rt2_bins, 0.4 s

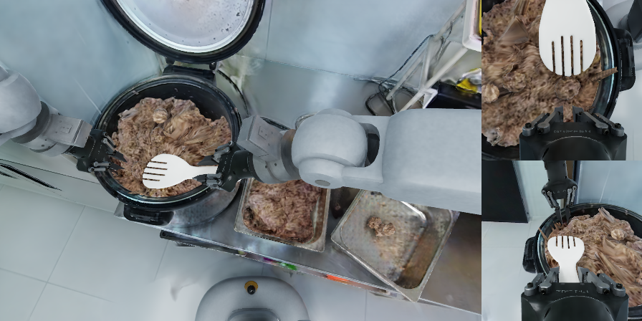R 385 134 363, 20 70 -69, 96 -28 0, 31. L 439 330 289, 10 -20 -97, -95 26 -15, 16. Camera 180 52 876, 40 -1 -91, -4 -100 0

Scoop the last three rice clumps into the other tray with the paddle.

0 128 128 122 125 128 128 255 128 128 124 128 128 128 215
